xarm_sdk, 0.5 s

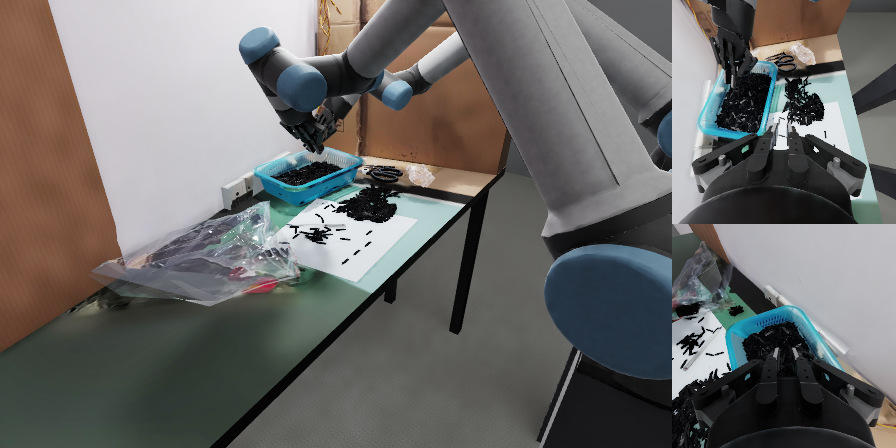R 854 -81 135, 34 54 -77, 85 -53 0, 19. L 709 72 203, 0 -55 -84, -100 0 0, 15. Camera 87 813 549, 52 -69 -50, -80 -60 0
right.set_servo_cartesian([854.5, -80.8, 134.7, -179.7, -39.7, 57.7])
right.set_gripper_position(188)
left.set_servo_cartesian([708.9, 72.2, 203.2, -179.9, -33.0, -89.9])
left.set_gripper_position(149)

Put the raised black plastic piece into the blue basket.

right.set_servo_cartesian([854.3, -81.6, 137.9, -179.8, -39.8, 57.6])
right.set_gripper_position(189)
left.set_servo_cartesian([708.9, 72.4, 203.2, -179.9, -33.0, -89.8])
